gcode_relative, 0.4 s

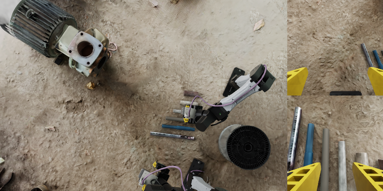R 204 -2 102, 56 22 -80, 33 -94 -3, 49. L 272 352 311, 47 0 -88, -2 -100 -1, 94. Camera 422 111 1404, 4 -8 -100, -90 -43 0

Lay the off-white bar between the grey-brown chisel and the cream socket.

T1 G91 G1 X-20.6 Y4.3 Z50.6 A-3.6 B10.4 C0.5 S94.2
